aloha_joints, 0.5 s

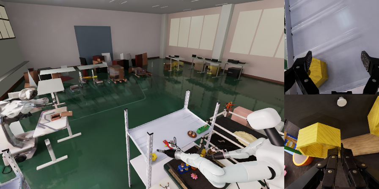R joints 63 -65 -104 48 75 -24 -56, 530 -51 78, 66 52 -55, 24 -83 -50, 4. L joints -110 26 110 -80 -19 -21 35, 658 476 358, 86 11 -50, -14 -90 -42, 84. Camera -117 1122 1421, 79 -45 -42, -49 -87 0
[-1.917, 0.458, 1.928, -1.403, -0.335, -0.366, 0.610, 0.86, 1.101, -1.129, -1.816, 0.837, 1.304, -0.420, -0.972, 0.04]

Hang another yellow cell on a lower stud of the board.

[-1.880, 0.605, 1.879, -1.447, -0.330, -0.758, 0.248, 0.86, 1.101, -1.130, -1.816, 0.836, 1.303, -0.420, -0.972, 0.00]
